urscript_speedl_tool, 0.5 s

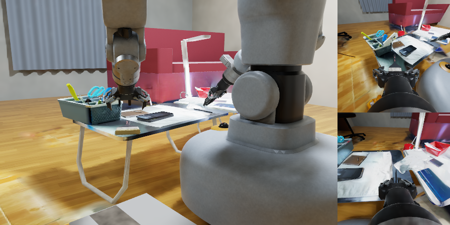R 177 220 1290, -47 71 53, 75 0 67, 17. L -142 176 916, -12 66 74, 99 0 16, 101. Camera 259, 0 20 98, 100 0 0

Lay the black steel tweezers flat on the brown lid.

speedl(in_tool([0.014, 0.005, 0.031, -0.03, 0.00, 0.04]), a=5) # right
rq_move(211) # right
speedl(in_tool([0.000, 0.000, 0.000, 0.00, 0.00, 0.00]), a=5) # left
rq_move(0) # left
